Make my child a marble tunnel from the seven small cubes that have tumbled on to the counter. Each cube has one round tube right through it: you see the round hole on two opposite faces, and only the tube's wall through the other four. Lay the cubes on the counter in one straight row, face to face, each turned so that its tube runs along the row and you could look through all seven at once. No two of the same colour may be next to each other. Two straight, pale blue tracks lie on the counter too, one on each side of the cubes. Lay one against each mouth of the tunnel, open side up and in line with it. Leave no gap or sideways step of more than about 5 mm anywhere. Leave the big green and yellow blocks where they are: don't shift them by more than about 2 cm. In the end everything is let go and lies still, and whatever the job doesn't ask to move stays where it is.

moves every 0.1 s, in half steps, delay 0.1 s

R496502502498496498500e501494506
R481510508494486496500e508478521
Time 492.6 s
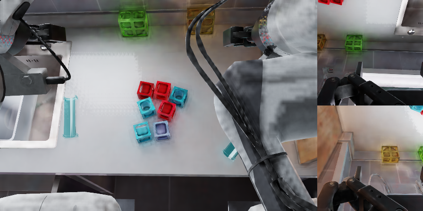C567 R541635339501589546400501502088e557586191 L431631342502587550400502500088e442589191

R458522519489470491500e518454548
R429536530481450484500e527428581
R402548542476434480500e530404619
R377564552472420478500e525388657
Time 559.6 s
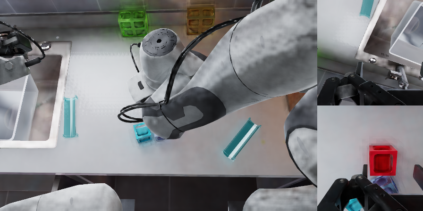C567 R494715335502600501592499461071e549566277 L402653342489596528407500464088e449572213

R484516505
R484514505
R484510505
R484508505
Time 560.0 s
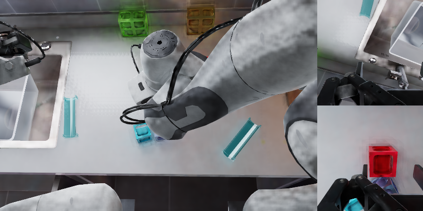C567 R494716335502600501592499461071e549567279 L402653342489596528407500464088e449572213

R483506507
R483506507
R486506505
R487504507
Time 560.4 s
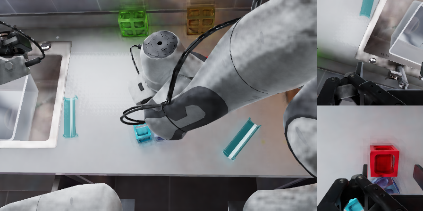C567 R493717335501600500592500462071e549567280 L402653342489596528407500464088e449572213

R491502507
R496500506
hold
hold
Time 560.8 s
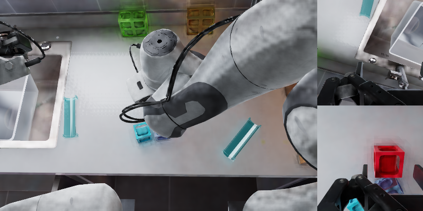C567 R491717336499600500592501461071e549568281 L402653342489596528407500464088e449572213

hold
hold
hold
hold
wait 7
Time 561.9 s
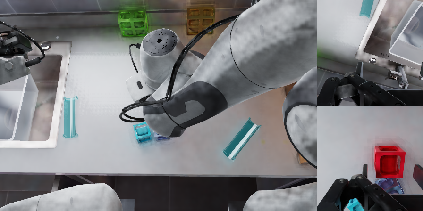C567 R492717336499600500593500462071e549568282 L402653342489596528407500464088e449572213

hold
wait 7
R500512502
R499522506
R499532506
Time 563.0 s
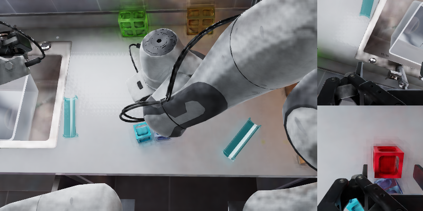C567 R492717336501600500593500463071e549568282 L402653342489596528407500464088e449572213

R496544504
R488546503
R482546502498504506500
R480534504498504506500
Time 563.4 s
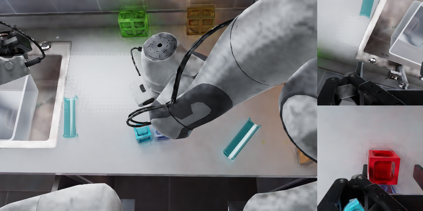C567 R494721336503600501593498465071e549569284 L402653342489596528407500464088e449572213

R477526508499506506500
R479518510499506506500
R479514510499506506500
R481512508499506506500
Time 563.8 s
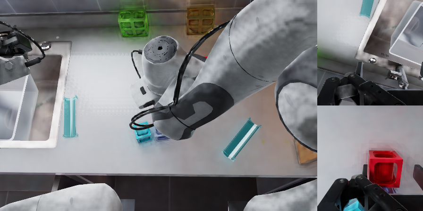C567 R494723336502600500594498465071e549570287 L402653342489596528407500464088e449572213

R481512508499506506500
R483512507500504504460
R490510503498502504460
R494508501498502502460
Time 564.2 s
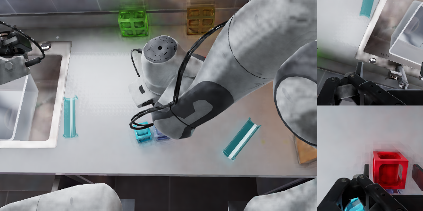C567 R492724337500600500593500463058e549571289 L402653342489596528407500464088e449572213

R498502502500500502460
R500500502500500500460
R502498498500500500460
R502498498500500500460
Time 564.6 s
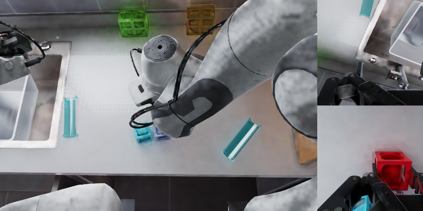C567 R491724337499600500593500462045e549572290 L402653342489596528407500464088e449572213

R502498498500500500460
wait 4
R500476502500504500490
R498454506500506500490
R488446523500520498490
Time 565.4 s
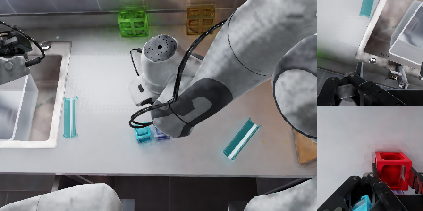C567 R490723337498600499592501460045e550572289 L402653342489596528407500464088e449572213

R485444539502530496490
R479458552502540494490
R471472556500548496490
R465484555498552496490
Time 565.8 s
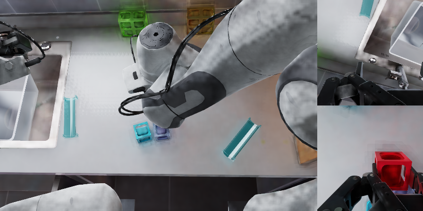C567 R487717344498600502583502445045e549571288 L402653342489596528407500464088e449572213

R461492557496554496490
R457498557494554498490
R455502558494554498490
R455504560494554498490
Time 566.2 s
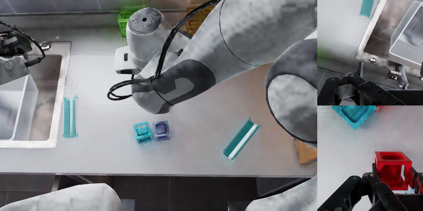C567 R482715352499600502566503425045e547573291 L402653342489596528407500464088e449572213

R457504561494554498490
R455504562496554498490
R455502562496554498490
R455502560496554498490
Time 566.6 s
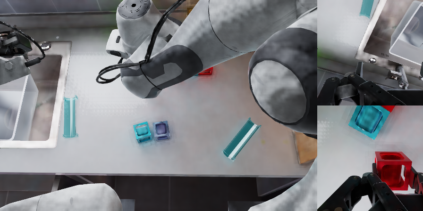C567 R476715361499600502543503410045e544577297 L402653342489596528407500464088e449572213

R455502560494556498490
R459504561494556498490
R463506561494556498490
R485518553494548498490
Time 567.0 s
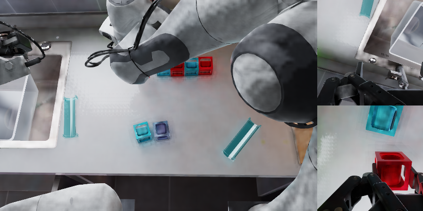C567 R471715370499600502517502401045e540582301 L402653342489596528407500464088e449572213

R504528543494540498490
R514530529494530498490
R521528516496520498490
R519520508496512500490
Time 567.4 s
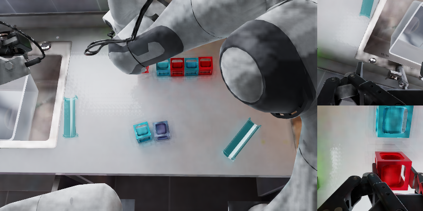C567 R473719376500600501500501400045e539585305 L402653342489596528407500464088e449572213

R516514501498506500490
R514510499
R514510497
R510508495
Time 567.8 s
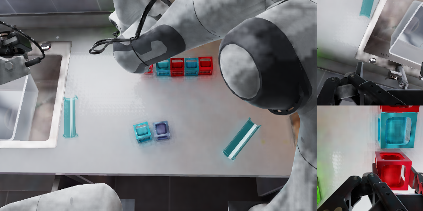C567 R476721377500600501498501400045e539586306 L402653342489596528407500464088e449572213

R509506493
R505504492
R505502492
R505502492
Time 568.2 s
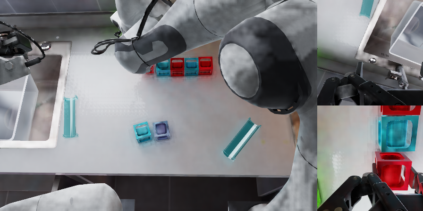C567 R476722377500600501498501400045e539586306 L402653342489596528407500464088e449572213

R505502492
R502500494
R506500495
R508500497
R512502499
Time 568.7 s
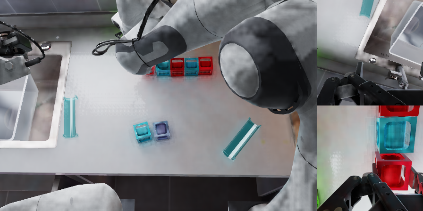C567 R477723376500600500497500400045e539586306 L402653342489596528407500464088e449572213

R514502499
R510500499
R508498499
R504496498
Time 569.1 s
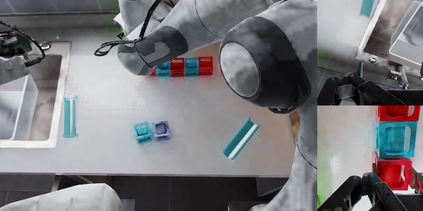C567 R478723376500600500496500400045e539586306 L402653342489596528407500464088e449572213

R504496498
R504494500
R504494500
R504494500
R502494500
R502494498
R500494498
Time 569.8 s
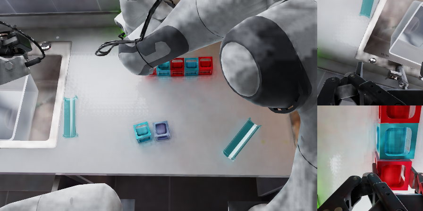C567 R478723376500600500497500400045e540586306 L402653342489596528407500464088e449572213

R500496496
hold
hold
hold
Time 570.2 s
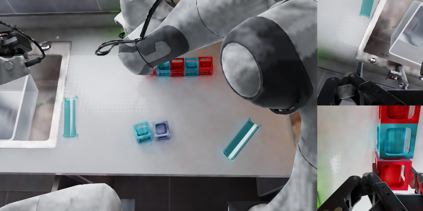C567 R479723376500600501498501400045e540586305 L402653342489596528407500464088e449572213

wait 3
R500500498
R502500498
R502500496
R502500498
hold
hold
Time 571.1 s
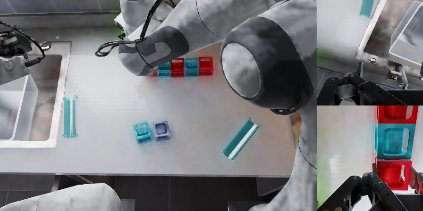C567 R479723375500600500498500400045e540586305 L402653342489596528407500464088e449572213

hold
R502500500500500500526
R502500500500500500526
R502500500500500500526
R500500500500500500518
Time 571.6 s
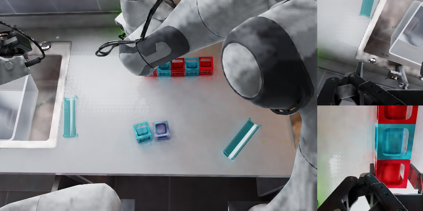C567 R479723375500600500498500400061e540585305 L402653342489596528407500464088e449572213

R500500500500500500509
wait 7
R500476500
R500452500
R499412490
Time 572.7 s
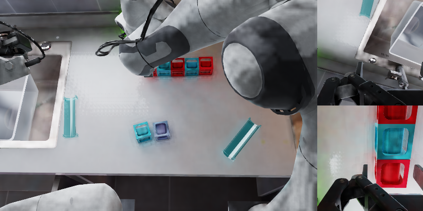C567 R478721376499600501497501400071e540584304 L402653342489596528407500464088e449572213

R504382478498498498500
R505402446498492496500
R505434420498488496500
R505472398498486496500
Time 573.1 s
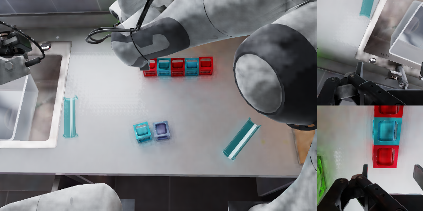C567 R477707372498600501500501400071e542578297 L402653342489596528407500464088e449572213

R507494416498490496500
R507502420500490498500
R503504422502488500500
R499504414502486500500
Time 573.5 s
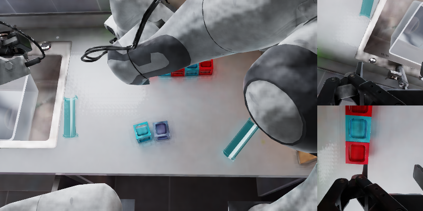C567 R477707359500600499506499400071e542573289 L402653342489596528407500464088e449572213

R498500432502490500500
R496496427502490500500
R494494425502488500500
R491496415502486500500
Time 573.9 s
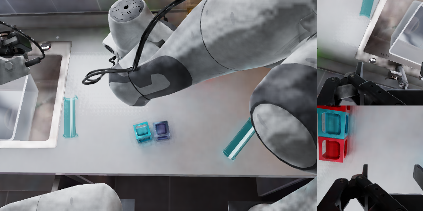C567 R477709347500600499512499401071e542570284 L402653342489596528407500464088e449572213

R492494433504490500500
R492494431504490500500
R490494427504488500500
R489494435504488502500
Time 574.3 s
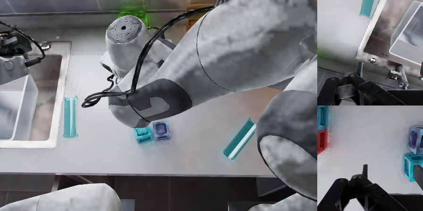C567 R476710335501600498517498401071e542568278 L402653342489596528407500464088e449572213

R490496433504488502500
R489496439504490502500
R490496455504492500500
R489500463504492500500
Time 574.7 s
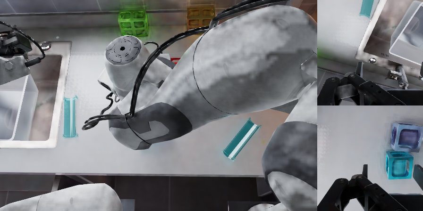C567 R476711325501600499522499403071e541566273 L402653342489596528407500464088e449572213

R487504469504494502500
R486502479
R485508483
R485508487
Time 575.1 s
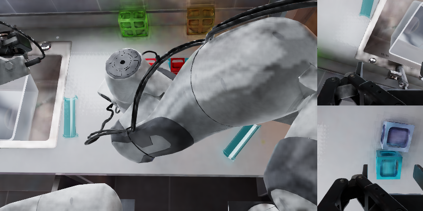C567 R476712321500600499525499403071e541565271 L402653342489596528407500464088e449572213

R483506491502498502500
R482508494
R480512496
R480510500
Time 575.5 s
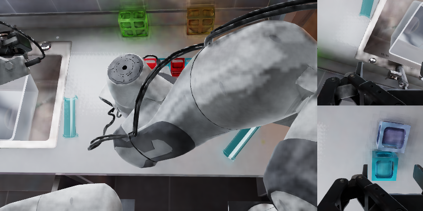C567 R476714319500600499526499403071e541565271 L402653342489596528407500464088e449572213

R480512500
R480514502
R480514504
R480514504
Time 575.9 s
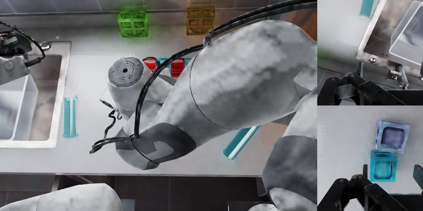C567 R476715319500600499527499404071e541566272 L402653342489596528407500464088e449572213

R480514504
R479512506
R479510506
R479508506
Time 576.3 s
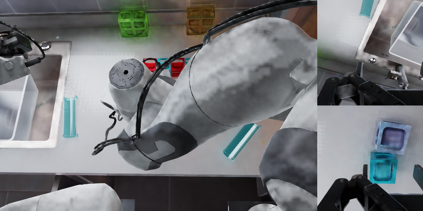C567 R477716318500600499527499404071e540566273 L402653342489596528407500464088e449572213

R479506506
R477504506
R477504506
R479502506
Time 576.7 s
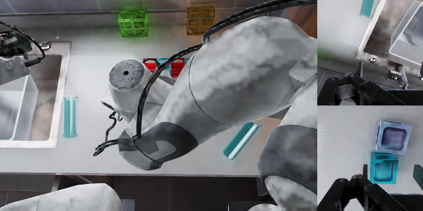C567 R476717318500600500527500404071e540567274 L402653342489596528407500464088e449572213

R483502507
R489500507
R494500505
hold
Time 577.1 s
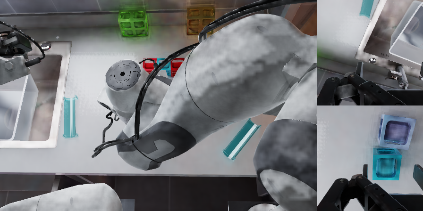C567 R474717319499600500526500403071e539567275 L402653342489596528407500464088e449572213

hold
hold
R504498498
R504498498
R504498498
R504498498
R504498498
R504498498
R504498498
R504498498
R504498498
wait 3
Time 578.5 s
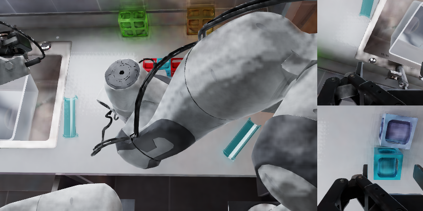C567 R474717319499600500526500403071e539567276 L402653342489596528407500464088e449572213

hold
R502508502502502498500
R501518506
R501530506
R498542504
R494546501
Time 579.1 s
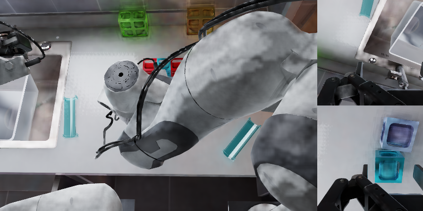C567 R475718320502600502526501403071e539568277 L402653342489596528407500464088e449572213

R488546499496504506500
R484536501496504506500
R482528502498504506500
R482520504
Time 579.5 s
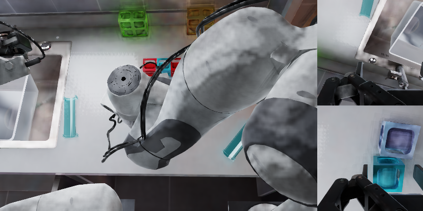C567 R476722319502600501525500403071e538569280 L402653342489596528407500464088e449572213

R481516506
R481514506
R481512506
R486512505498500504460
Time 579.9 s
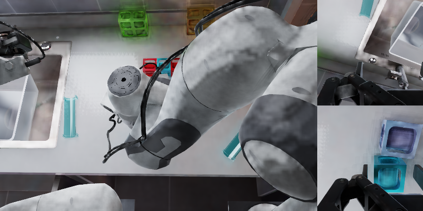C567 R475723320501600501524501403071e537570281 L402653342489596528407500464088e449572213

R490510501498500502460
R494508501498500502460
R498504500500500502460
R500500500500500500460
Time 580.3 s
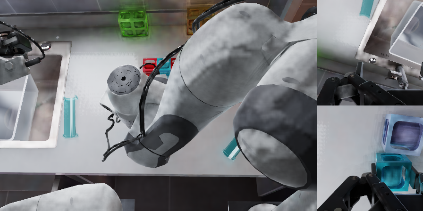C567 R473724320500600500524500403045e537571283 L402653342489596528407500464088e449572213

R502500498500500500460
R504498498500500500460
R504498498500500500460
R504498498
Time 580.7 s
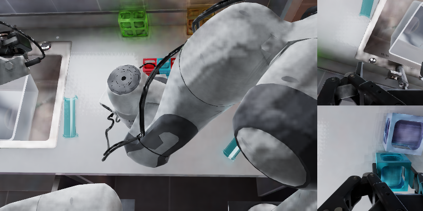C567 R473724320500600500524500403045e537571283 L402653342489596528407500464088e449572213

R504498498
R504498498
R504498498
R502478502
R500458504
R487450531500504500490
R481446559500506498490
R480452567500506496490
R471466576498506496490
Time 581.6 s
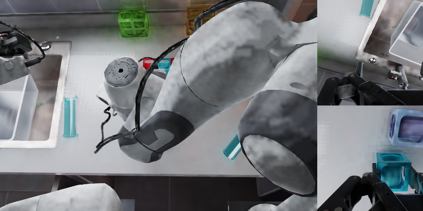C567 R471719326499600501520501402045e538570282 L402653342489596528407500464088e449572213

R467480582498506498490
R461490583496508498490
R459500587494510498490
R454504590494510498490
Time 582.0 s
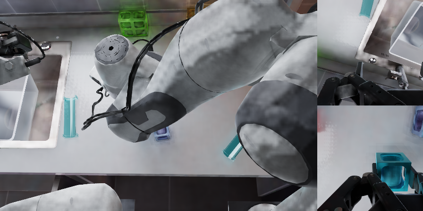C567 R467715337499600502515502401045e537572285 L402653342489596528407500464088e449572213

R452506588496510498490
R448506590496510498490
R448506590496512496490
R448504590496512496490
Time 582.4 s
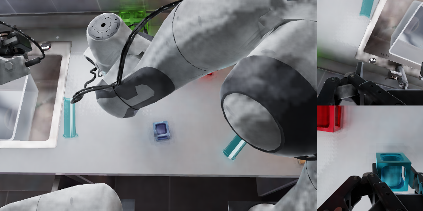C567 R461715350498600501510501400045e535577293 L402653342489596528407500464088e449572213

R448504592498512496490
R448504594498512496490
R450504592498512496490
R470510594498514496490
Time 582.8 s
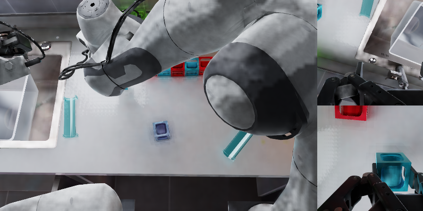C567 R455715363498600501504501400045e532584300 L402653342489596528407500464088e449572213

R490518597498514496490
R501520578498512496490
R526524552496508496490
R538524525
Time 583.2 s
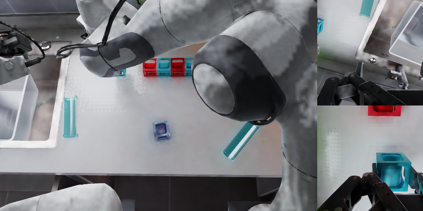C567 R455717375499600501498501400045e530589305 L402653342489596528407500464088e449572213

R545520510
R542512504
R540510499
R536508497
